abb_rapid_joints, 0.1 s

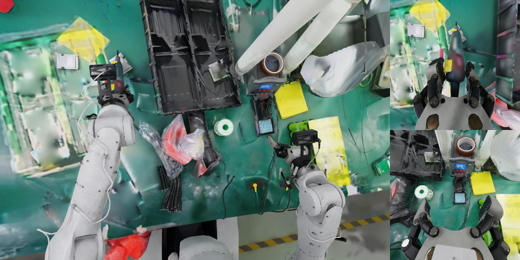R joints -89 -73 91 -126 -74 0 64, 454 -250 201, 79 11 -60, 16 -99 2, 120. L joints 48 -60 -61 -79 52 25 -62, 597 318 152, 60 8 -80, 13 -99 -1, 48. Camera 444 192 965, 2 -16 -99, 0 -99 16
T_ROB_R: MoveAbsJ [-89.4,-73.2,91.3,-126.2,-73.8,0.0,64.2], vmax, fine, tool0;
T_ROB_R: g_MoveTo 120.2;
T_ROB_L: MoveAbsJ [47.7,-59.9,-61.2,-79.0,52.3,24.9,-61.5], vmax, fine, tool0;
T_ROB_L: g_MoveTo 47.9;

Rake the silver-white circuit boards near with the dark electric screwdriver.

T_ROB_L: MoveAbsJ [45.9,-57.6,-62.1,-76.4,49.0,15.7,-61.4], vmax, fine, tool0;
T_ROB_L: g_MoveTo 4.5;
